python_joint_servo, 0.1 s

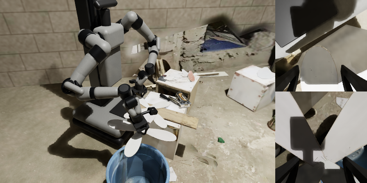R joints 12 56 4 -135 -22 60 -77, 435 -286 383, 14 22 -97, 80 -60 -2, 66. L joints -36 37 -78 -114 -63 -46 -75, 247 15 336, -9 5 -99, 51 86 0, 63. Torso joints 200. Base. Camera 723 -850 1064, -40 72 -56, 87 48 0
right.servo_j([0.214, 0.979, 0.066, -2.355, -0.383, 1.052, -1.343])
right.gripper.move(0.066)
left.servo_j([-0.624, 0.642, -1.365, -1.990, -1.104, -0.808, -1.314])
left.gripper.move(0.063)
torso.move(0.200)
base.move(0.000, 0.000, 0.000)

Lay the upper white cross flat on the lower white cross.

right.servo_j([0.214, 0.985, 0.042, -2.383, -0.399, 1.062, -1.341])
right.gripper.move(0.025)
left.gripper.move(0.022)
